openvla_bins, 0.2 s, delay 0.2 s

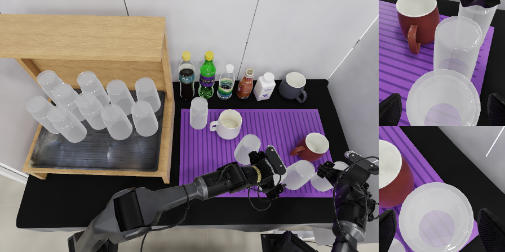R 467 147 746, 41 -13 90, 79 54 -29, 76. L 266 146 748, 72 8 69, 33 83 -44, 80. Camera 865, -1 -46 -89

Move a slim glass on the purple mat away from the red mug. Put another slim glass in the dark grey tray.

128 128 128 128 128 128 194 128 129 128 128 127 128 205
